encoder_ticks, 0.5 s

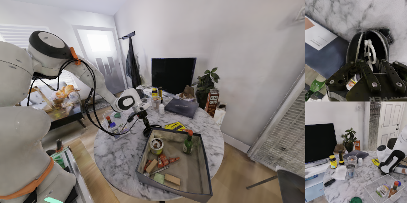R joints 58 50 -49 -130 23 159 33, 515 -61 51, 1 -47 -88, 60 71 -37, 28. Camera 156 -430 567, 66 59 -47, 63 -77 -8
2706,2620,1492,571,2315,3854,2427,28

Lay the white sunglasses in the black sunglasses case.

2709,2620,1492,571,2316,3854,2426,4
